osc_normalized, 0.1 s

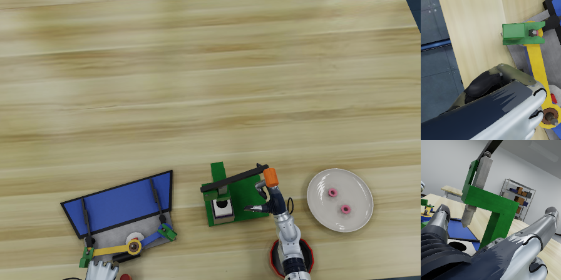R 336 -50 172, 18 94 28, 90 -27 34, 92, tips 24 40 136, 26 154 125, -1 78 86, -15 79 84, -29 84 78. L 147 327 71, 6 17 -98, 98 -20 2, 36, tips -6 75 134, -10 124 133, 4 82 83, 18 84 81, 32 88 73. Camera 71 45 1030, 43 0 -90, -5 -100 -2

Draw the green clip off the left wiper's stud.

[0.000, 0.000, 0.000, 0.000, 0.000, 0.000, -1.00, 0.000, 0.000, 0.000, 0.000, 0.000, 0.000, 0.000, 0.000, 0.000, 0.000, 0.000, 0.000, 0.000, 0.000, 0.000, 0.056, 0.044, 0.076, -0.074, 0.005, -0.054, 0.11, 0.000, 0.000, 0.000, 0.000, 0.000, 0.000, 0.000, 0.000, 0.000, 0.000, 0.000, 0.000, 0.000, 0.000, 0.000]
